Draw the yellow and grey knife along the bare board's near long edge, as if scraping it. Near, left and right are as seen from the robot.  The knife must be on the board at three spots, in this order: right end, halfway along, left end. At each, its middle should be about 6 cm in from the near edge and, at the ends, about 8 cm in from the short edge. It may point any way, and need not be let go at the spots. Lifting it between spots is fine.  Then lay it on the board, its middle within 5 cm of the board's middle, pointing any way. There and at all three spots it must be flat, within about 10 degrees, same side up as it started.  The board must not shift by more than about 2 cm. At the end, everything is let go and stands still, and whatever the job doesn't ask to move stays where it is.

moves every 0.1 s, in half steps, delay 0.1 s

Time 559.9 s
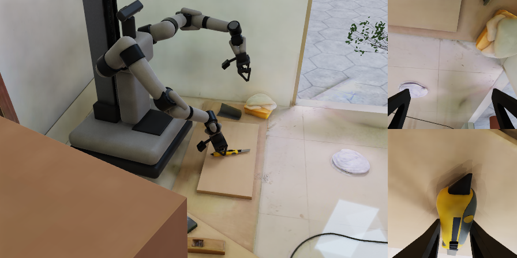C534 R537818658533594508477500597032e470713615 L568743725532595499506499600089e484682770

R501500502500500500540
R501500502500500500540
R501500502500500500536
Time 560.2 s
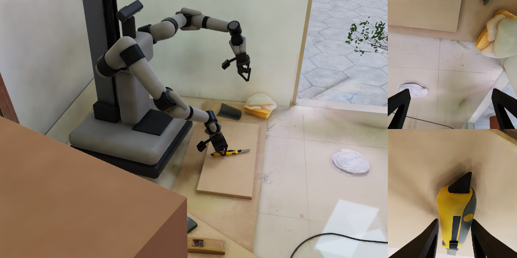C534 R537818658533594508477500597046e470713615 L568743725532595499506499600089e484682770

R500500500500500500516
hold
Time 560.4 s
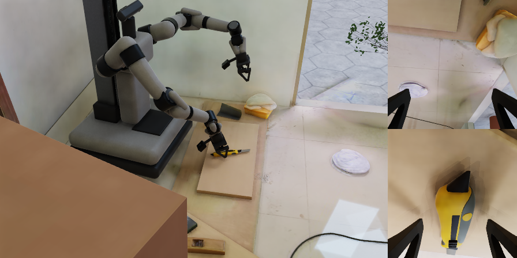C534 R537818658533594508477500597070e470713615 L568743725532595499506499600089e484682770

hold
hold
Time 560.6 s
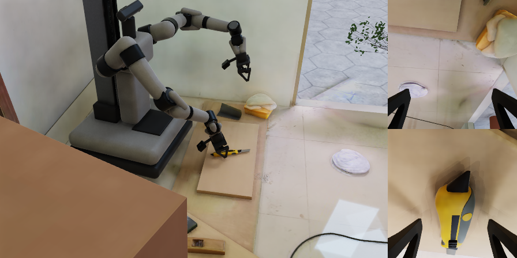C534 R537818658533594508477500597072e470713615 L568743725532595499506499600089e484682770

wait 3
R497486499
R496472499
R490452497
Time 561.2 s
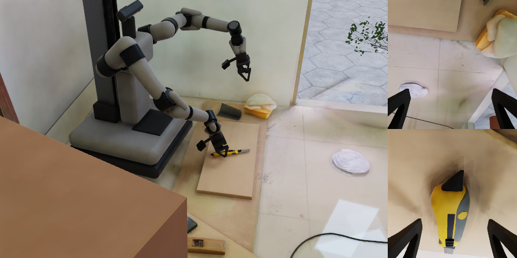C534 R536815660533594511477497597072e469712614 L568743725532595499506499600089e484682770

R490438484
R485426482
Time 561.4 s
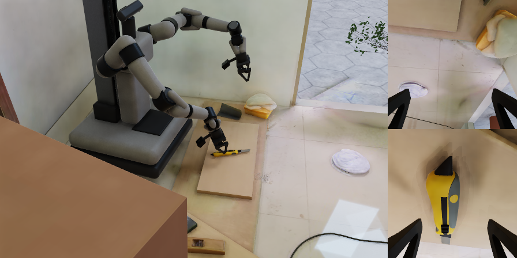C534 R536809660534594511477497597072e468709610 L568743725532595499506499600089e484682770

R483420483
R486426484
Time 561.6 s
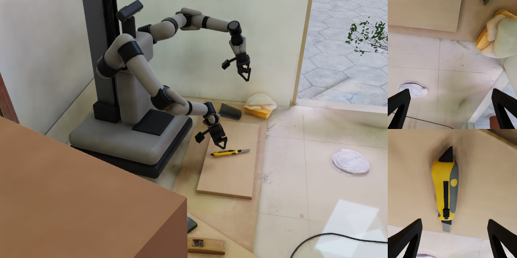C534 R534803660534594511477497597072e468705606 L568743725532595499506499600089e484682770

R488436483
R488458485
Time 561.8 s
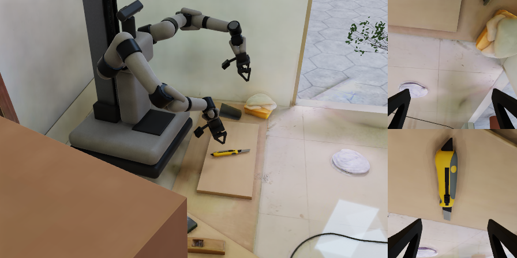C534 R533795659534594511477498597072e467701602 L568743725532595499506499600089e484682770

R489472487e489486481
R490488491e492498488
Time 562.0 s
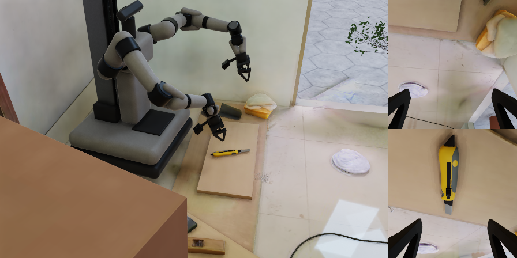C534 R532791658534594509476499597072e466698600 L568743725532595499506499600089e484682770

R498496494
R495502498
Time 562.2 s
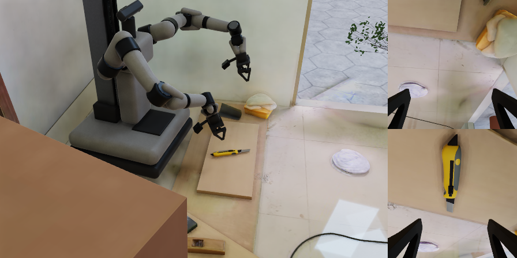C534 R533790658534593509476499597072e465698599 L568743725532595499506499600089e484682770

R495502498
R497502497
R497502497
R497502497
R497502497
R497502497
R497502499
R497500499
R497500499
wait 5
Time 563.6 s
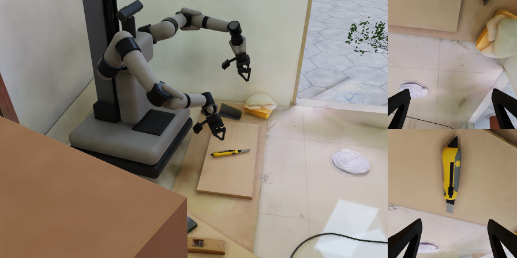C534 R532790658534594509476499597072e465698599 L568743725532595499506499600089e484682770

hold
hold
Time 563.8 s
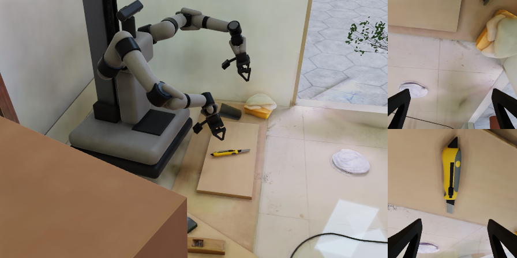C534 R532790658534594509476499597072e465698599 L568743725532595499506499600089e484682770

hold
hold
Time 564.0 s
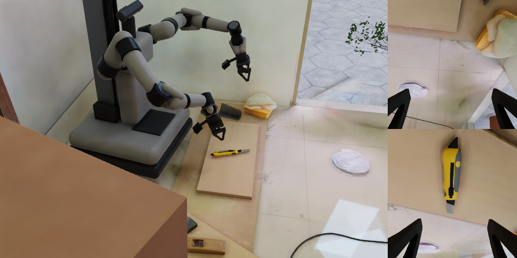C534 R532790658533594509476499597072e465698599 L568743725532595499506499600089e484682770

hold
hold
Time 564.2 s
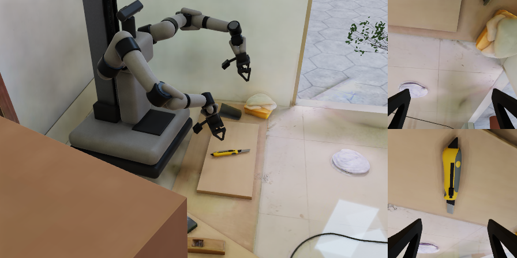C534 R532790658533594509476499597072e465698599 L568743725532595499506499600089e484682770

done
